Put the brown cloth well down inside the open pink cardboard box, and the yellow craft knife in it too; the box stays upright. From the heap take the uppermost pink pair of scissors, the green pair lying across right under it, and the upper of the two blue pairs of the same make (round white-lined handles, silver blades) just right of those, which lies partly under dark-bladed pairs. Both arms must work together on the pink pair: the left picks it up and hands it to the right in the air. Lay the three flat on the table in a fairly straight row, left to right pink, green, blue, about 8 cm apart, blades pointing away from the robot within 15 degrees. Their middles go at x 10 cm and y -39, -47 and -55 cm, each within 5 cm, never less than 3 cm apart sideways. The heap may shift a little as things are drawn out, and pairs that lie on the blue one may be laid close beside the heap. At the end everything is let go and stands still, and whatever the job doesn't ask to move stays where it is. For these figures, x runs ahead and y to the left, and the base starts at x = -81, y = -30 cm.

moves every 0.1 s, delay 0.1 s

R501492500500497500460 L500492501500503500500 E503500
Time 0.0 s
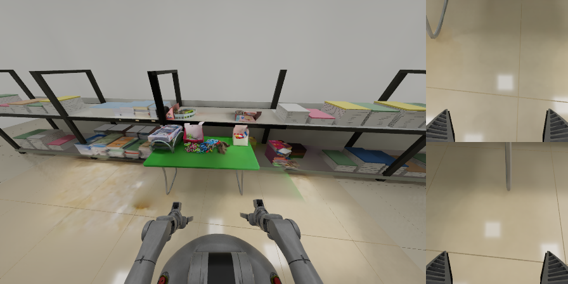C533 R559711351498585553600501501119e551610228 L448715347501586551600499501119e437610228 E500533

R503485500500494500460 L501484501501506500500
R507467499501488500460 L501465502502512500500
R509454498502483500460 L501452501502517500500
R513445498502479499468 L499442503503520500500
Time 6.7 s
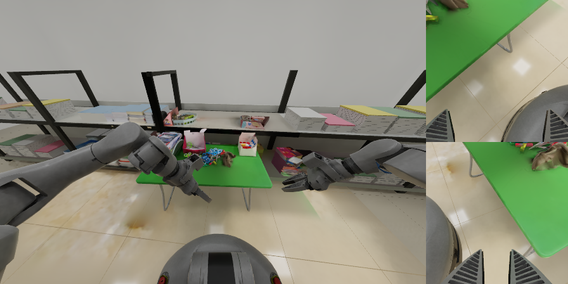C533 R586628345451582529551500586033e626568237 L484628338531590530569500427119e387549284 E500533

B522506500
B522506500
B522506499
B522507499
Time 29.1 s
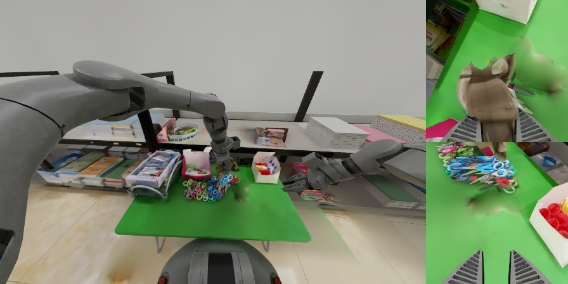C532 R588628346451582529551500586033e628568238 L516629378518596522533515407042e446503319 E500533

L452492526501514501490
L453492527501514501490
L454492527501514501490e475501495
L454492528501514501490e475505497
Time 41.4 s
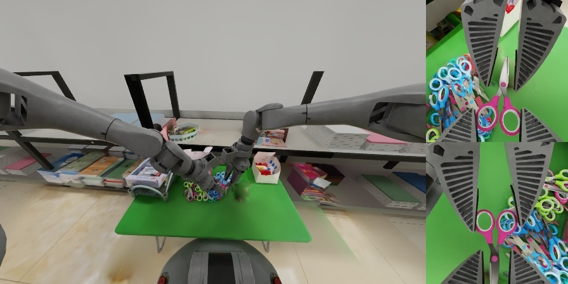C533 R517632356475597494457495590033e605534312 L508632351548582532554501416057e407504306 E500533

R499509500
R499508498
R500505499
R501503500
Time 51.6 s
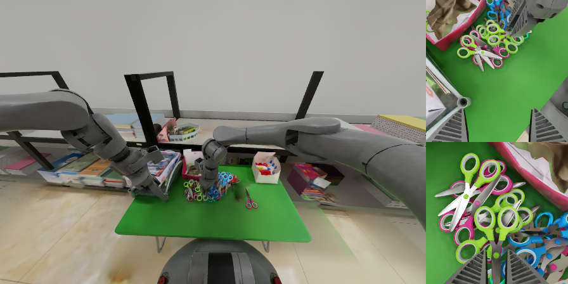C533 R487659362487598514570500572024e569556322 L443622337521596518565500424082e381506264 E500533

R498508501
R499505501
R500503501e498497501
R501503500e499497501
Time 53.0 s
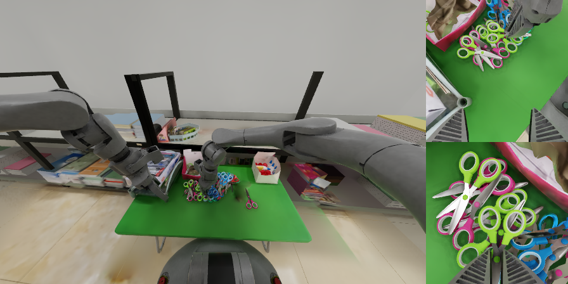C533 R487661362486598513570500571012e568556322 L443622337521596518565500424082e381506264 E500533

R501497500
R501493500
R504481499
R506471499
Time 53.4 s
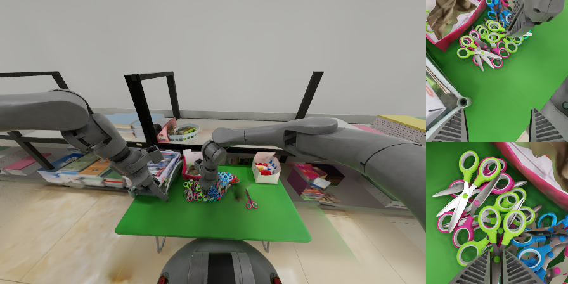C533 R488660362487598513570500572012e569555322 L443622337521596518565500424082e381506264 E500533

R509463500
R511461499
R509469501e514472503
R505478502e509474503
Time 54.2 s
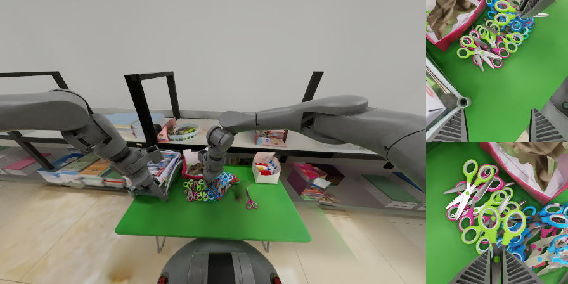C533 R493644360487598513570499572012e577543324 L443622337521596518565500424082e381506264 E500533

R498499500
R498499500
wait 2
R503499500500496500490
R508500499500492500490
R521499501501482499490
R528498500501474499490
R537500496500471499490
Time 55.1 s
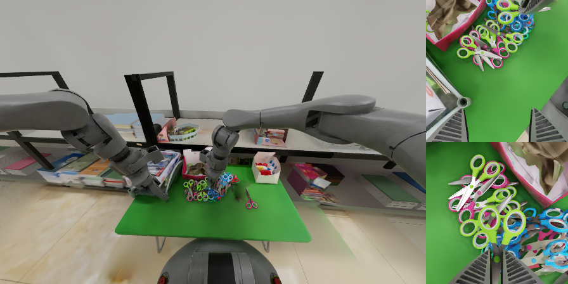C533 R497643361485598512555499583012e580542323 L443622337521596518565500424082e381506264 E500533

R539502494500470499490e533484491
R541501494500467499490e537471489
R542496499501464499490e538466486
R543494500502461499490e538469482
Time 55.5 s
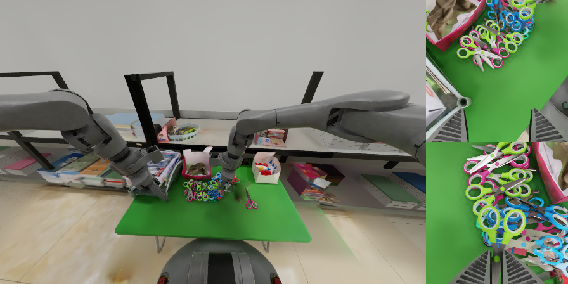C533 R510645359482598505520498598012e591538319 L443622337521596518565500424082e381506264 E500533

R545495498501460499490e537474480
R544496498501460499490e533482480
R540497501502463500490
R538501504502464501490
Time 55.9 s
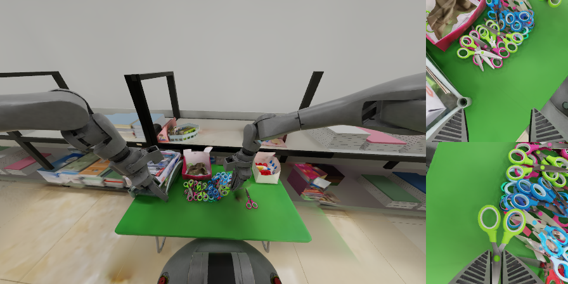C533 R527645357484599497466498594012e603530313 L443622337521596518565500424082e381506264 E500533

R541504504501463500490
R543508504501461500490
R545510504501459500490
R548514501501457499490
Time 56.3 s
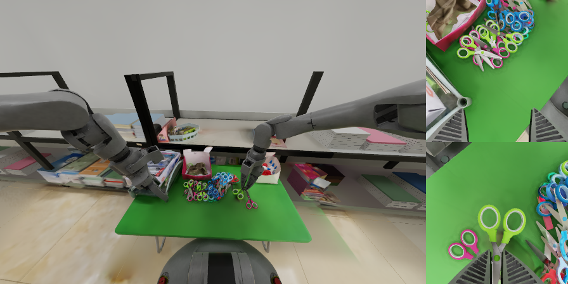C533 R543647359487599491422496563012e608531309 L443622337521596518565500424082e381506264 E500533

R549516500501456498490
R547517499500456499490
R545516500499457499490e485526510
R534521499499467499490e486528507
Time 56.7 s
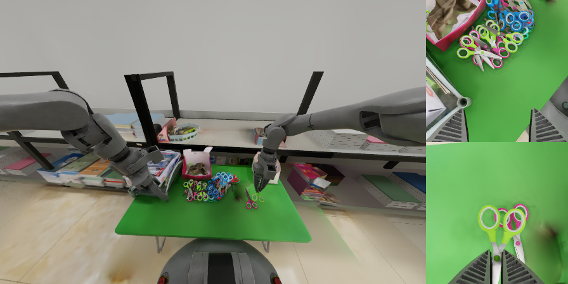C533 R564652361497599489400497505012e606537311 L443622337521596518565500424082e381506264 E500533

R524529493498477500490
R510530494498489500490
R501529494498497500490
R498520498
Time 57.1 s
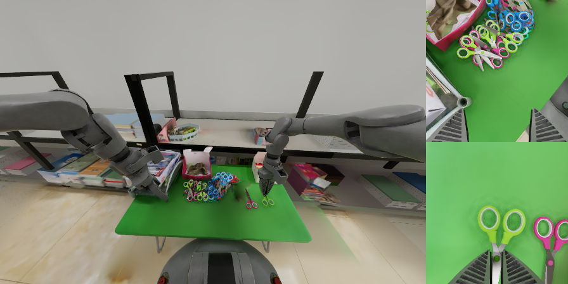C533 R573662360501599487403498478012e601546313 L443622337521596518565500424082e381506264 E500533

R498512500e497499502
R498505502e499495502
R499500506
R500500504
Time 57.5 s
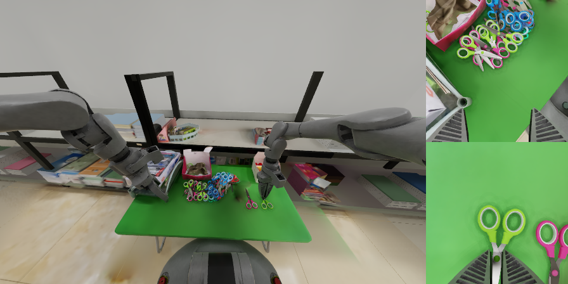C533 R572666359501599486403497477012e600547314 L443622337521596518565500424082e381506264 E500533

R500500503
R501500503
R501500502
R500500502
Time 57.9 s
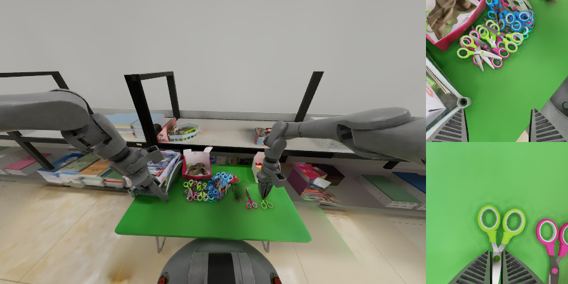C533 R572666359501599486403498477012e600547314 L443622337521596518565500424082e381506264 E500533

hold
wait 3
R500500500500500500535
R500499500500500500535
R500485500500501500527
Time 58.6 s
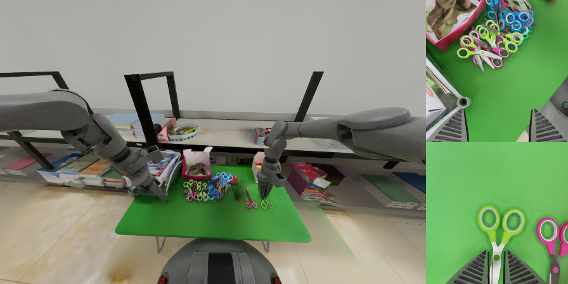C533 R572666360501599486403498477030e600546314 L443622337521596518565500424082e381506264 E500533

R499471500500501500505
R491467499501510501500e512471496
R483470500502519502500e516469493
R477473506503526501500
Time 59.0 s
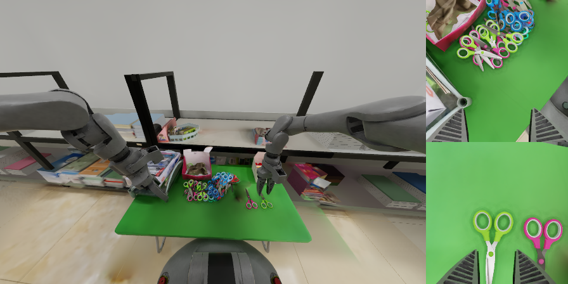C533 R569657359499599487401497487045e603540313 L443622337521596518565500424082e381506264 E500533

R473476506503530501500
R472479504503532502500
R472479502503532502500
R471482501502533502500
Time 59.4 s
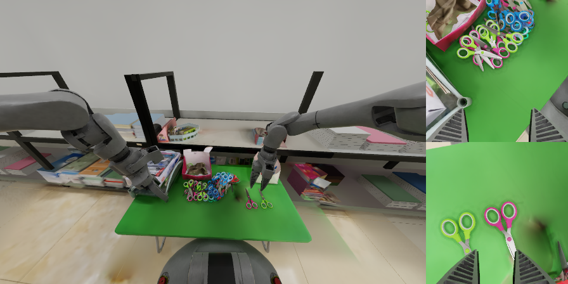C533 R557648361491599493404494528045e609531308 L443622337521596518565500424082e381506264 E500533

R468484501502534502500e511495489
R466489500502536502500e507499494
R462492500502538503500
R459497501502540503500
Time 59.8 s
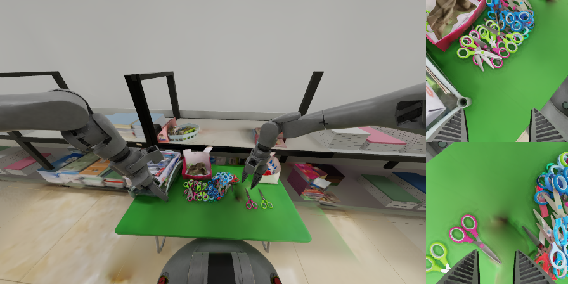C533 R543642362487599502430489571045e613529305 L443622337521596518565500424082e381506264 E500533

R458500502502538502500
R475505496501525500500
R474509494500526500500e479523517
R460507498501537503500
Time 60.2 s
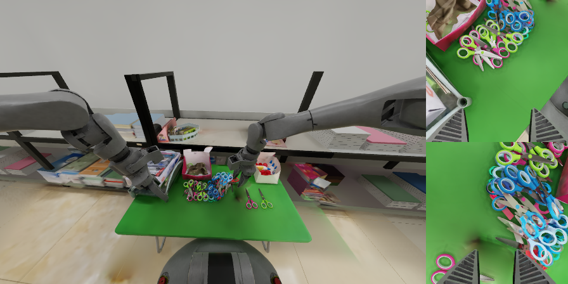C533 R529641365486598513470483594045e606532311 L443622337521596518565500424082e381506264 E500533

R456514493500542502500
R459519488499543501500
R456522485498545501500e432539519
R445512493501552502500e431514519
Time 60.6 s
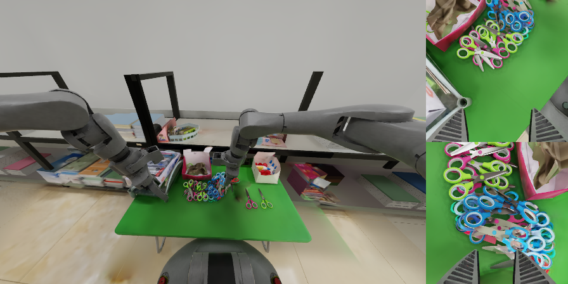C533 R515643367489597522516480597045e591546318 L443622337521596518565500424082e381506264 E500533

R440505498502556502500e429503518
R442503499502561501500e426484518
R459502500500557498500e433477516
R476498505501550495500e441473512
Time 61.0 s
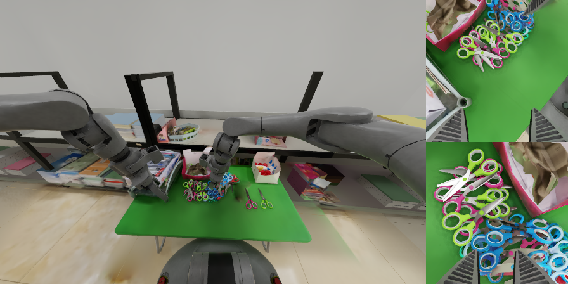C533 R497646365489596525548484586045e578548322 L443622337521596518565500424082e381506264 E500533

R493497507501537494500e457478508
R500495507502521495500e475486504
R498496505502506498500
hold
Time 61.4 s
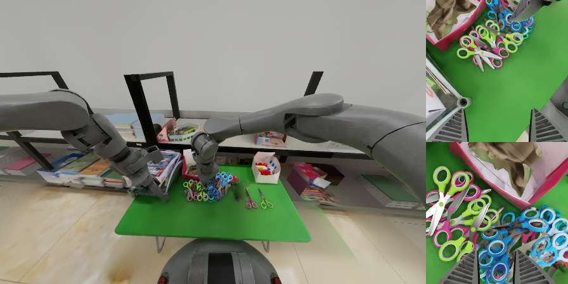C533 R493645367503596527575479562045e566542325 L443622337521596518565500424082e381506264 E500533

R500501497
R501501497
R501501498
R500501498
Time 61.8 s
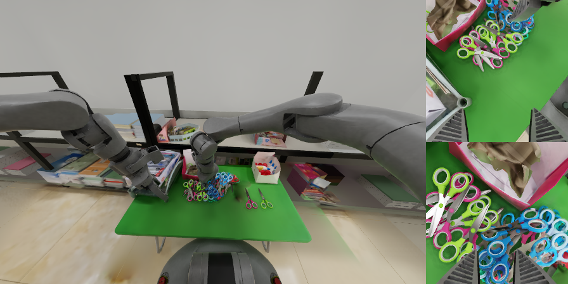C533 R493645367504596528576479562045e565542325 L443622337521596518565500424082e381506264 E500533

hold
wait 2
R501504501
R501507502
R501515504e497495501
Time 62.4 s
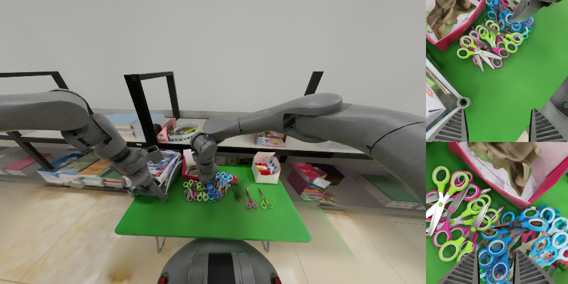C533 R493646367504596527576479562045e565542325 L443622337521596518565500424082e381506264 E500533

R501522505e495495501
R498520511
R499520510501500501500
R500519505e495499500
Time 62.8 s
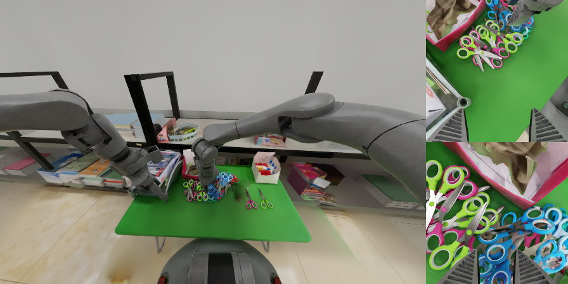C533 R494654369504596527576479562045e563542325 L443622337521596518565500424082e381506264 E500533

R500516503e494494501
R496505505
R497503503
R499502501
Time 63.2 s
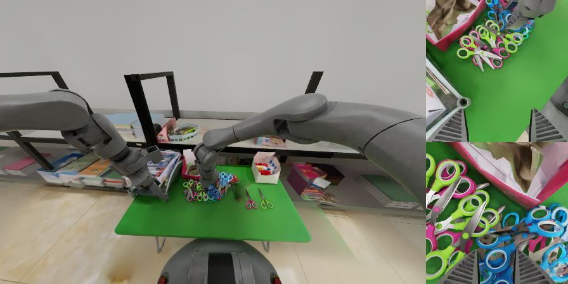C533 R494659370504596527576480561045e561542325 L443622337521596518565500424082e381506264 E500533

Re499495501
Re499495501
hold
hold
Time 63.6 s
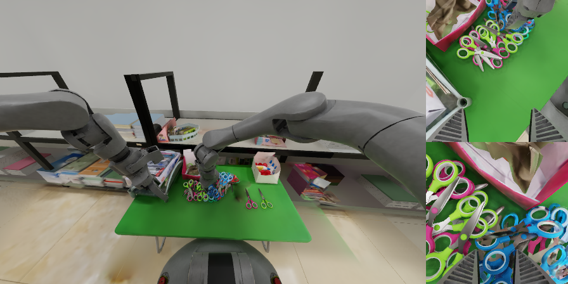C533 R494660371504596527576479561046e561541325 L443622337521596518565500424082e381506264 E500533

hold
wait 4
R500500500500500500495
R500500500500500500495
R500500500500500500489
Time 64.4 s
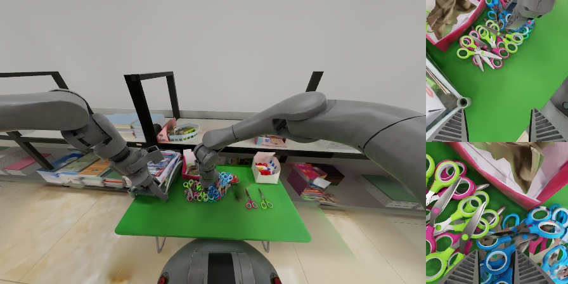C533 R494660370504596527576480562042e561541325 L443622337521596518565500424082e381506264 E500533

R500500500500500500489
R500500501500500500489
R500500501500500500489
R500500500500500500489
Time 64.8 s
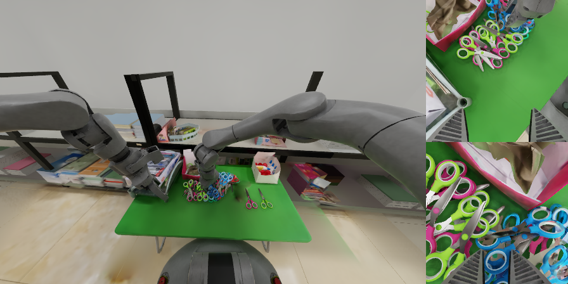C533 R494660370503596527576480562032e561541325 L443622337521596518565500424082e381506264 E500533

R500500500500500500495
R501500501500500500495
R500499499500500500495
R500498497500500500505
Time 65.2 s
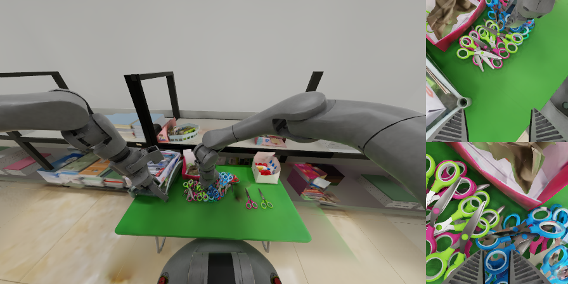C533 R494660370503596527576480562032e561540325 L443622337521596518565500424082e381506264 E500533

R500495493
R499493491e500483501
R497490489e499478501
R495487488
